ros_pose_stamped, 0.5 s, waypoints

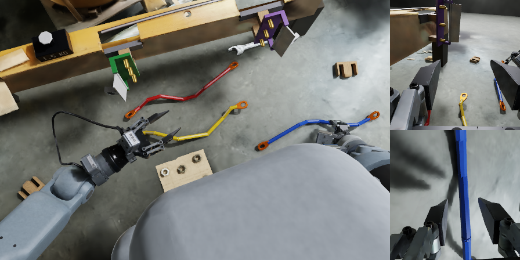R 144 -479 44, 46 -21 -86, 80 -33 51, 37. L 293 16 309, 24 -97 -7, -97 -25 6, 55. Camera 101 23 1206, 16 -6 -98, -35 -94 0
right_pose: {position: {x: 0.1444, y: -0.4790, z: 0.0439}, orientation: {x: 0.803, y: 0.535, z: 0.141, w: 0.223}}
right_gripper: {position: 0.0366}
left_pose: {position: {x: 0.2925, y: 0.0163, z: 0.3093}, orientation: {x: 0.591, y: -0.432, z: 0.524, w: 0.436}}
left_gripper: {position: 0.0548}

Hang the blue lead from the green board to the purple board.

right_pose: {position: {x: 0.1572, y: -0.4860, z: 0.0229}, orientation: {x: 0.802, y: 0.535, z: 0.141, w: 0.224}}
right_gripper: {position: 0.0343}
left_pose: {position: {x: 0.2927, y: 0.0163, z: 0.3094}, orientation: {x: 0.591, y: -0.432, z: 0.523, w: 0.436}}
left_gripper: {position: 0.0551}
